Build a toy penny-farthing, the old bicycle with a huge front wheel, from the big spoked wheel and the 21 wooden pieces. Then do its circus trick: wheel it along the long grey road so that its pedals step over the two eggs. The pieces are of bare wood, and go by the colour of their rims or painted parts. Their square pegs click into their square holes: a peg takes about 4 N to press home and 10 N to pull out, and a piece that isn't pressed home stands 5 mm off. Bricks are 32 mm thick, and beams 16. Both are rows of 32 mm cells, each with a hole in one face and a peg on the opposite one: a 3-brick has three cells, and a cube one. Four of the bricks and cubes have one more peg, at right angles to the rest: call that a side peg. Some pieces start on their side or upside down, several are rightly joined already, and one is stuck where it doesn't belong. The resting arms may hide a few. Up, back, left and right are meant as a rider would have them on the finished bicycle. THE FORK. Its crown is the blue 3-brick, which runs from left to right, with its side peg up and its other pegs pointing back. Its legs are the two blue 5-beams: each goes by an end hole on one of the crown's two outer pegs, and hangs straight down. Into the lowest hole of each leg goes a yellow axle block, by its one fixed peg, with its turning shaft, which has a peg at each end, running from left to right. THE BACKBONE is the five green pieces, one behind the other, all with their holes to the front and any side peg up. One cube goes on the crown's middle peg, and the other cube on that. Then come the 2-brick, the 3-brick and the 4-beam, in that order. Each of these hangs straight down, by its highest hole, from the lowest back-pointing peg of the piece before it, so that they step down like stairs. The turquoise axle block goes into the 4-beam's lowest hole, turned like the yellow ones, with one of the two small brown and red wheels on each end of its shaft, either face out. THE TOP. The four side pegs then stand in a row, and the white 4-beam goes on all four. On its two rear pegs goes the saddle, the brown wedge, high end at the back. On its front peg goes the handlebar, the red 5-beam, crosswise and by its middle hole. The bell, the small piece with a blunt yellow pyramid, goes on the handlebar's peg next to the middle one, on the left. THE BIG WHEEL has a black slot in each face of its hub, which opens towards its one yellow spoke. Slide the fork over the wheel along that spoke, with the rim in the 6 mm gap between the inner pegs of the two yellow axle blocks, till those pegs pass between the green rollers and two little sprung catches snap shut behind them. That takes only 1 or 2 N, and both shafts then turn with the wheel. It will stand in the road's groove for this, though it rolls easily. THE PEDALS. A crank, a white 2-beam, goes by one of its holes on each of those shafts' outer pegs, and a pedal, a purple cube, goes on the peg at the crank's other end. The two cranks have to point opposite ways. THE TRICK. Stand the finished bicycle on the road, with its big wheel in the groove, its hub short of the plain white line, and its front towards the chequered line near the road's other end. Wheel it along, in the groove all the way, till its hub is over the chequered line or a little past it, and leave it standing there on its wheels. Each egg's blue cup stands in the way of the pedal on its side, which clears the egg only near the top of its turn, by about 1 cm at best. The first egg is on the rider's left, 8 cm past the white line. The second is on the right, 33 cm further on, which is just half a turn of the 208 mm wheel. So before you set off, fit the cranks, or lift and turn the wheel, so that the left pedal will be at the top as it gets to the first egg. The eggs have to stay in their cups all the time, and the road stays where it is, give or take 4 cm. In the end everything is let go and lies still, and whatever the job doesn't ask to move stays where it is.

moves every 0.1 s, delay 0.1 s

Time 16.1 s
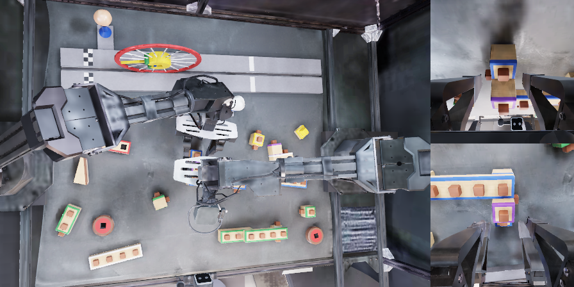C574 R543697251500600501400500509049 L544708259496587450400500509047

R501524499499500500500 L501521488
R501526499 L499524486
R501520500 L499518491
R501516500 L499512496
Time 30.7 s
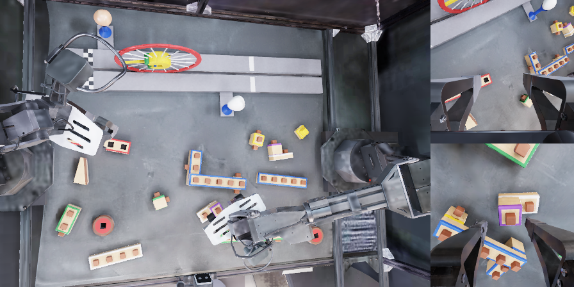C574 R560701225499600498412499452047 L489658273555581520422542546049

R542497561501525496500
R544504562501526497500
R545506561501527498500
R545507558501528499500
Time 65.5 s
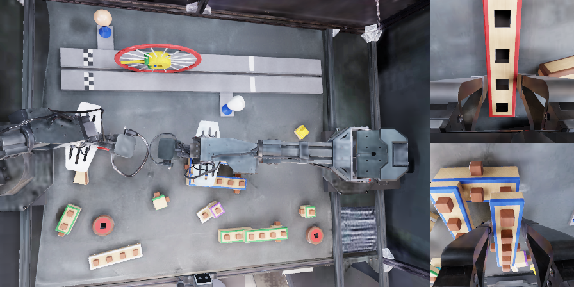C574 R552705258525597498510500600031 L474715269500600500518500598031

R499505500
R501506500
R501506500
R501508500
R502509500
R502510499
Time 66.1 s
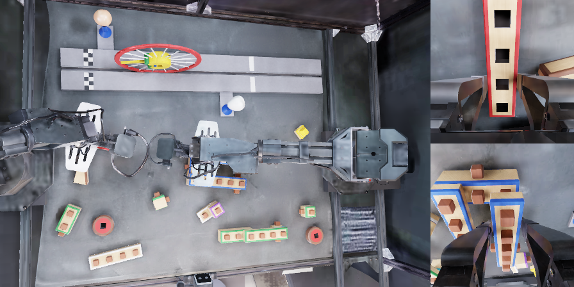C574 R551705258524597498510500600031 L474715269500600500518500598031

R503510499
R504510500
R504509500
R505509499
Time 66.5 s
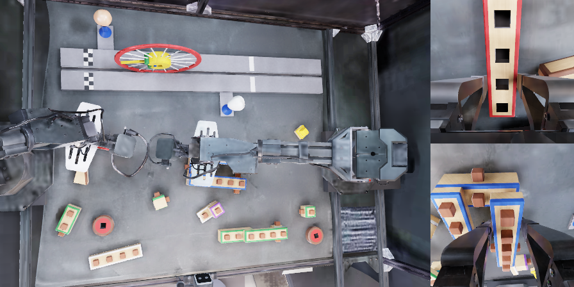C574 R551705258523597498510500600031 L474715269500600500518500598031

R505509499
R505508499
R505508499
R504506499
R503504500
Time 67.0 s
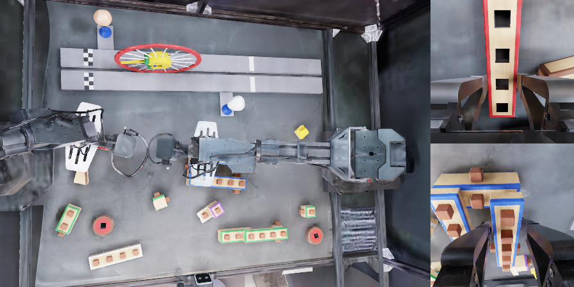C574 R552707258524597498510500600031 L474715269500600500518500598031

R501502500
hold
hold
hold
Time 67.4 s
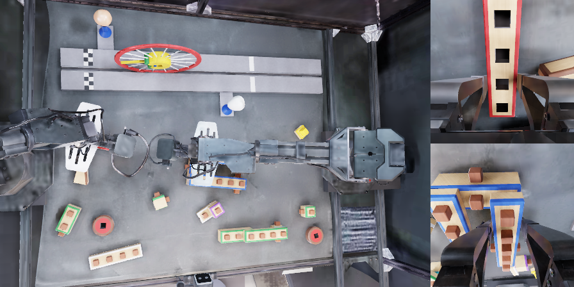C574 R552708258525597498510500600031 L474715269500600500518500598031

hold
R500505500
R501510500500500499490
R503514500
R503516500
R503513500
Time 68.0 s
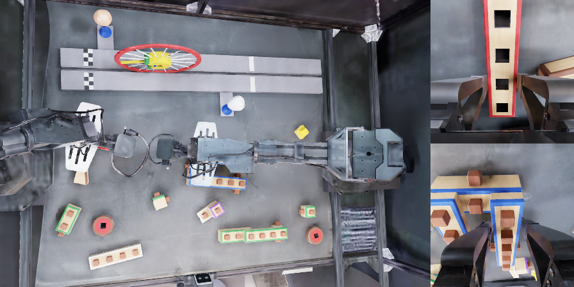C574 R552709258525597498510500600031 L474715269500600500518500598031

R502510500
R502510500
R502510500
R501501500
R499492500500500500490
R500494500
R499495500
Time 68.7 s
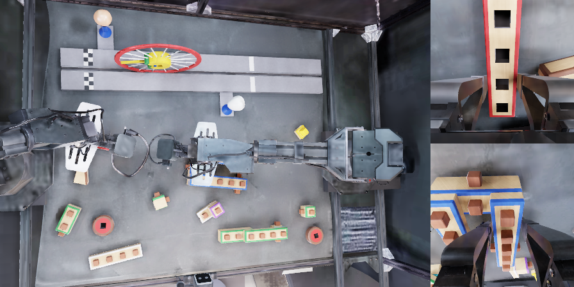C574 R552710258525597498510500600031 L474715269500600500518500598031

R497495500
R497495500
R497495500
R496495500
R497496500
R498497500
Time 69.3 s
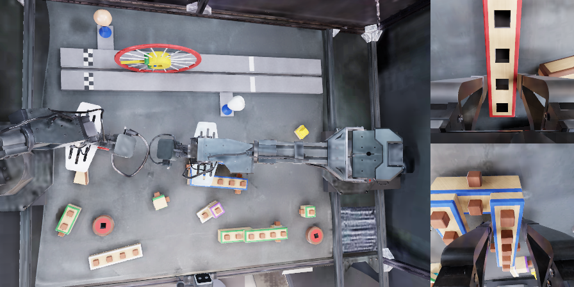C574 R553709258526597498510500600031 L474715269500600500518500598031

R499498500
R499498500
R499498500
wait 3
R499501500 L500487500
R500504500 L501475500
R500504500500500500514 L509456498501500486490
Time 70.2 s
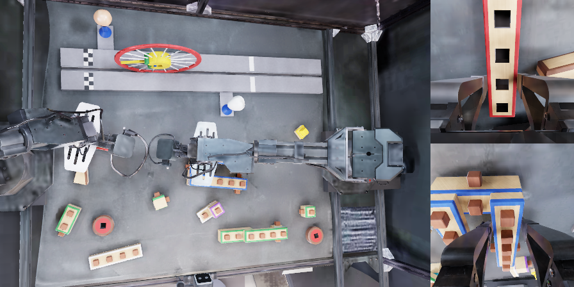C574 R552709258525597498510500600031 L472713268499600499518501598031

R501503499500500500513 L518444495502501473490
R501503499500500499510 L521441492503503464490
R502503499 L519444490504503462490
R499491500 L519444489504504462490
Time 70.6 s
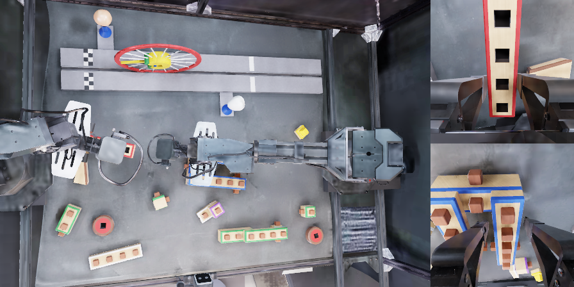C574 R552709258525597498510500600042 L478695266530595502520491598031

R496479500 L521441488504505461490
R497459499502500503500 L522437486504507463490
R499445498504500506500 L522433485503507464490
R502431497509501511500 L523430483502509468490
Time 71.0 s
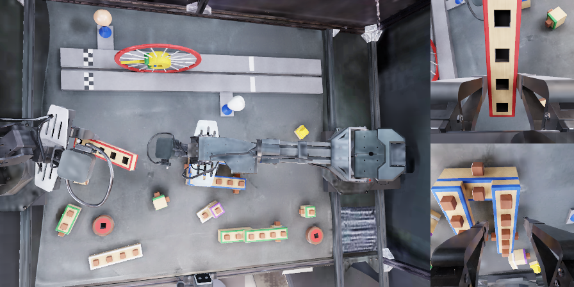C574 R551700258524597499510499599042 L484675262569572504520475595031

R506427493512502514500 L524426482502510471490
R509426491515503516500 L530431475499513478490
R512430492517504516500 L536438467497517483490
R513431493517504517500 L543458456495521492490
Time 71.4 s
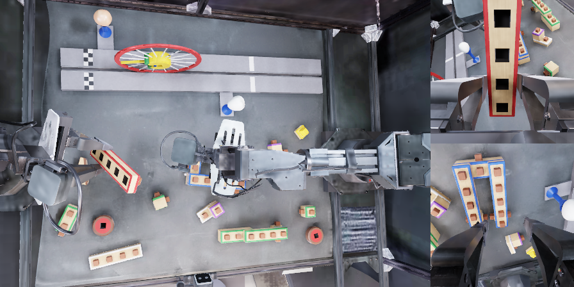C574 R552674257506599512516487598042 L493653254587548494525466590031

R513432494516505519500 L547473451494522498490
R512432494514506521500 L548485445494521501490
R511432494513507522500 L548489444494519502490
R510433495511507523500 L547490444494517501490
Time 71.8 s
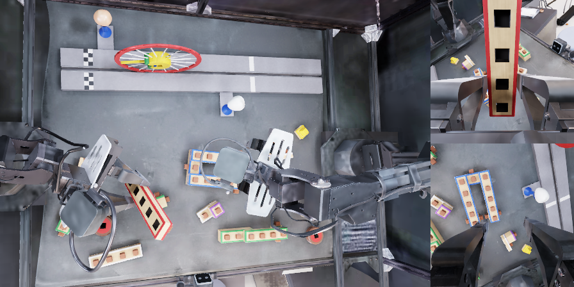C574 R556648255483594529528476593042 L509647237583546468548470582031

R509432494509507524500 L546491446495514500490
R508429495507508526500 L542491453495510499490
R508429494506508527500 L538491459496508498490
R507429494504508527500 L531490469497505498490
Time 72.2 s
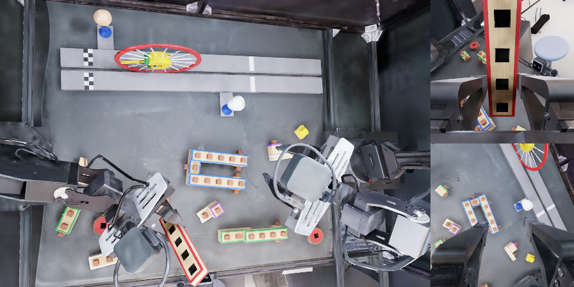C574 R560623254459582540544480587042 L524648219574547452563475573031

R507429494502508528500 L526489476497503497490
R504435487501509528500 L516488486498502497490
R501439480502510529500 L509489493498501498490
R490479464507507518500 L505488498498500497490
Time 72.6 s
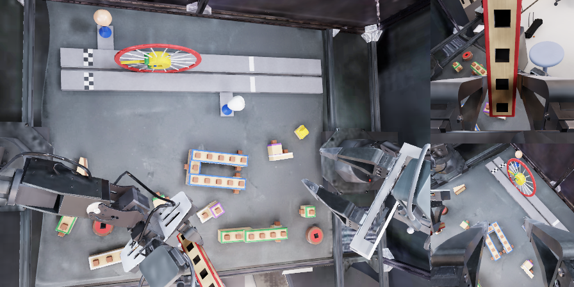C574 R564598251438563546558499581042 L531648212572546448566476571031

R481516453513504506500 L504489499
R474545447518502498500 L504489500
R472556446520501496500 L503490500
R473558447521501498500 L503492500
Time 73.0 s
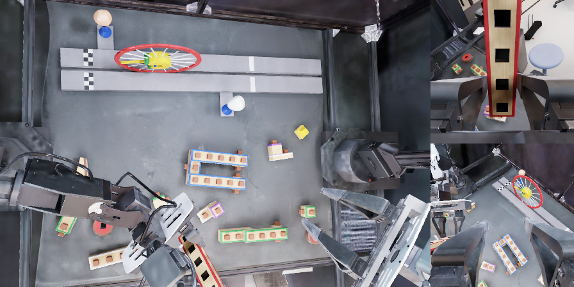C574 R560599236433550555563498578042 L531647212572545447566476571031

R474558448522500499500 L502494501
R475557447523499501500 L501496501
R475556446522498503500 L500498501
R475554447521497506500 L500498501
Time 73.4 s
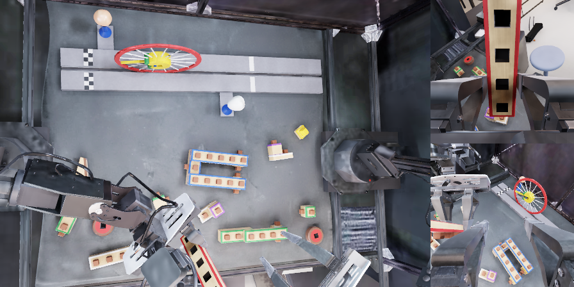C574 R553617219433535565564482575042 L532646211573543447566475571031

R476553449520497508500
R474543459517497510500
R472533469514498513500
R474519488509499510500
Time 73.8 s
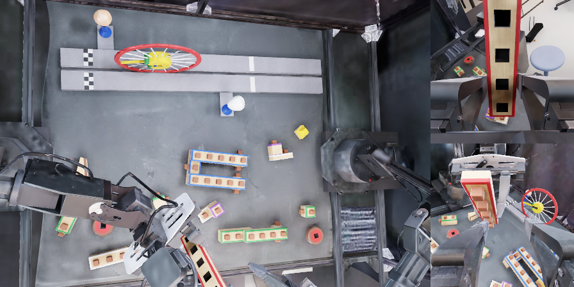C574 R545633204429515569565475572042 L532646212573543447566475571031

R477508501505499506500
R485502506503500503500
R491502505502501502500
R495503500
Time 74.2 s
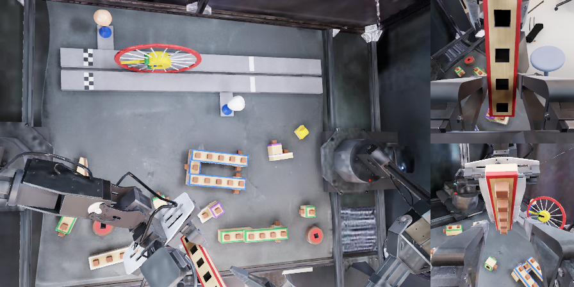C574 R539635203427508568565476572042 L532645212573543447566475571031

R496504498
R497504498
R498504497
R498503498
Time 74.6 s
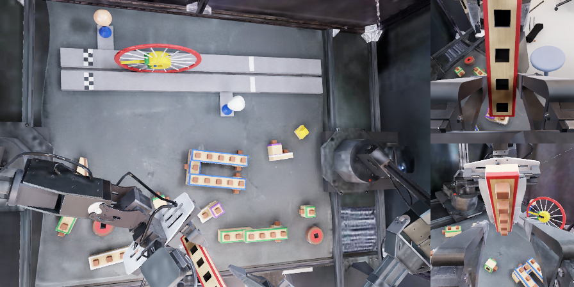C574 R538636204428507569566476572042 L532645212573543447566475571031

R499502499
hold
hold
hold
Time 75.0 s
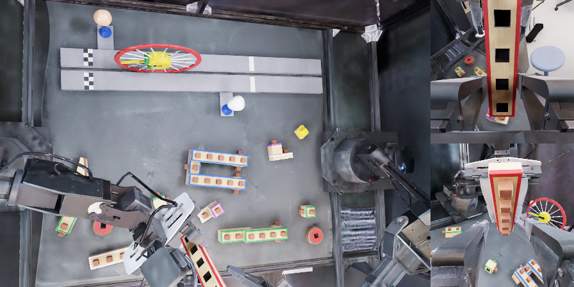C574 R538636203428506569566476571042 L532645212573543447566475571031

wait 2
R493502507501499500500
R486503515503498500500
R483504520503499500500
R483502523503500500500
R490500515
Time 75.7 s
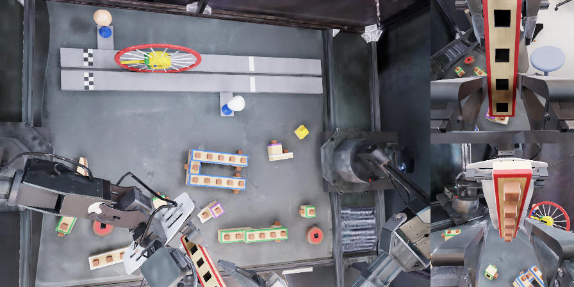C574 R534637207426504567564474572042 L532645212573543447566475571031

R496500507
R500500503
hold
hold
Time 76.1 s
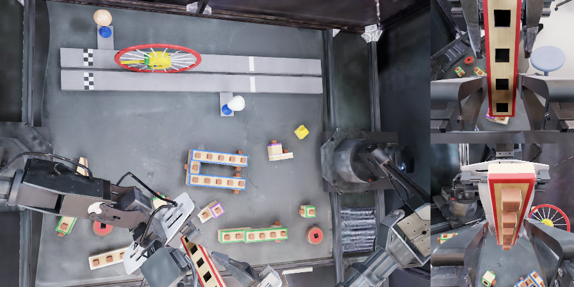C574 R531638209426503568565474572042 L532645212573543447566475571031

R501499501
R501498501
R501497501
R501497501500500500460
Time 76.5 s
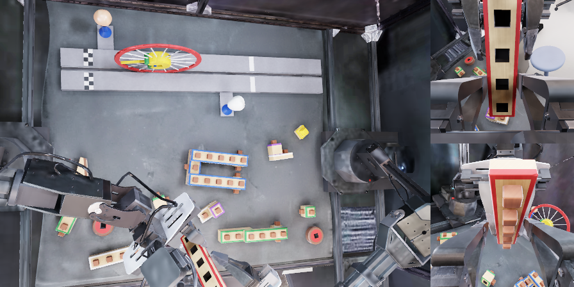C574 R531638209426503567564473572042 L532645212573543447566475571031

R501497500500499501460
R500497500499499500470
R500498500500500500470
R500498500499500500470
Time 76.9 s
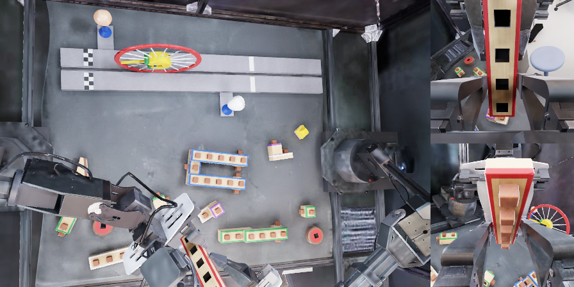C574 R532638210426503567564473572031 L532645212573543447566475571031

hold
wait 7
L500501500500500501514
L500500500500500500512
L500500500500500500510
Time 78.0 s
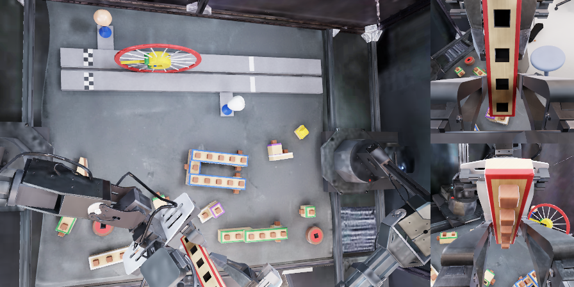C574 R532638210426504567564473572031 L532645212573543447566475571036

hold
R508508503502500493490 L492494507
R516516505502499485490 L483489513
R528530508503498474490 L472492529503497502508
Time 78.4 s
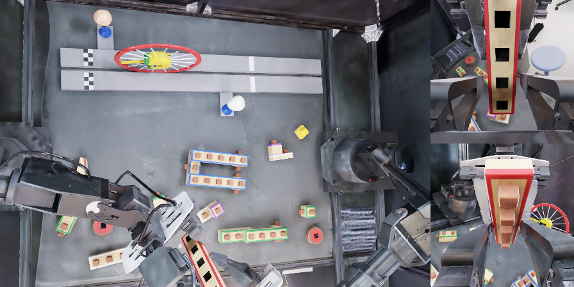C574 R533639211426506567563470572031 L530644213574543447566474571042

R535540509503497467490 L465501542506495504508
R542546509503496463490 L463512553511492506500
R545549509502495461490 L465520557513489508500
R547552510501494460490 L468525559514486511500
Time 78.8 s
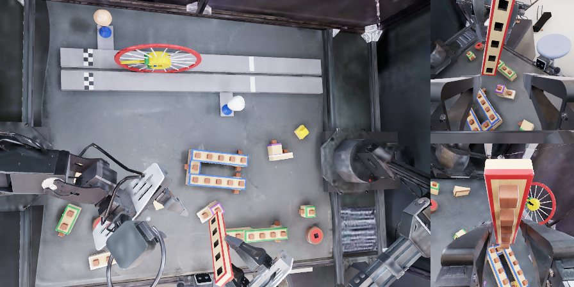C574 R544650216432531566544445571031 L519642228576549457561471574049

R548553510500494460490 L470527561514484512500
R549554511499493460490 L470527562514482514500
R550554513498494460490 L470527562514481515500
R550554515496494460490 L466525558513481516500
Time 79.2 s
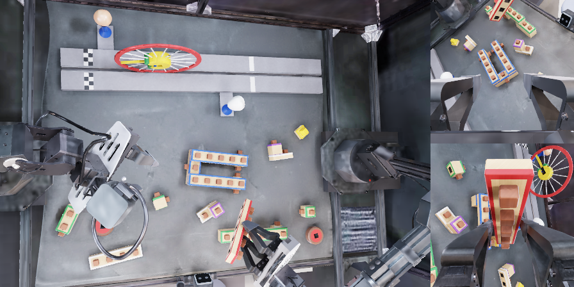C574 R558663219445556563512431572031 L509648247575562478551466579049

R550554517494495460490 L463524555512480516500
R551554516492496460490 L464521547511482514500
R552554516491497460490 L467519539509484513500
R552554515488498461490 L473517530507488511500
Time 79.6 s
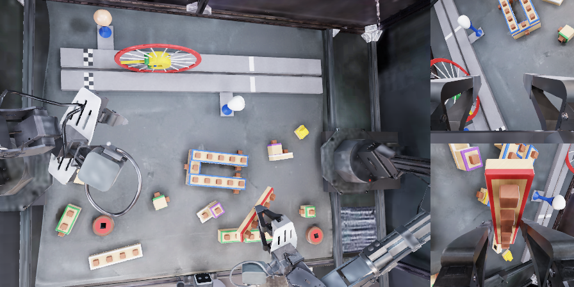C574 R577682225478581555469441574031 L495654268564576508536461585049

R553553515486500461490 L479515523505490509500
R552552514484502463490 L488512513503494507500
R552553513483504463490 L494509505501497504500
R545552510485506468490 L498507501
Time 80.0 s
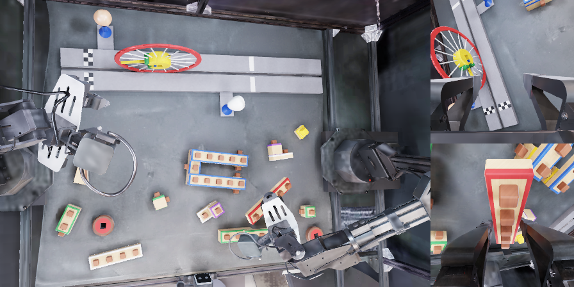C574 R593697231514591540447473581031 L488656275557580520529458586049

R539550507487507474490 L500507499
R528543503492505483490 L500508500
R519537501497503489490 L500508499
R514526500499501493490 L500505499
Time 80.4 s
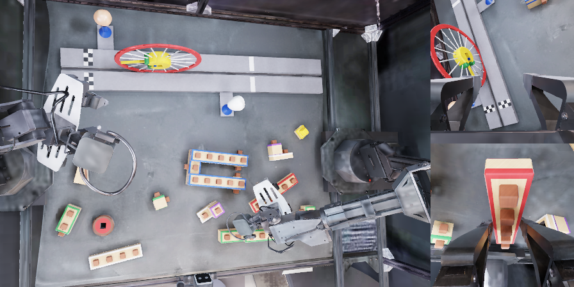C574 R601710233537589527448496585031 L488657275556580520529458586049

R512517501500501494490 L501504499
R512511501500501494490 L500503500
R512510501501501494490
R511509501501501495490
